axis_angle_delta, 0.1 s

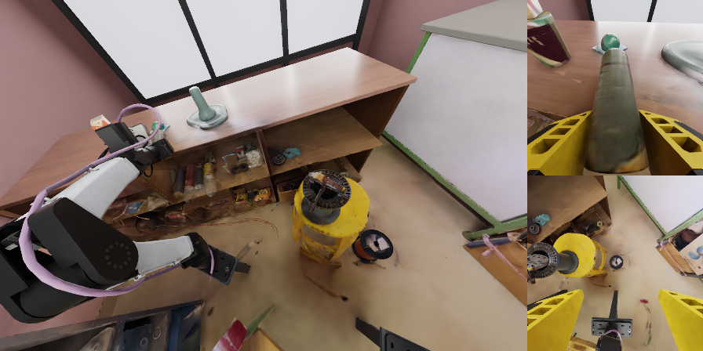R 277 -352 410, 46 2 -89, 2 -100 -1, 94. L 264 607 330, 58 65 -49, 74 -67 0, 54. Camera 55 5 661, 48 36 -80, 37 -91 -18

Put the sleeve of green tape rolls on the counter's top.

right position: 0.0 0.0 0.0; gripper: 9.4
left position: -0.1 -0.1 -0.2; rotation: 0.74 -0.44 0.50 0.8; gripper: 1.3
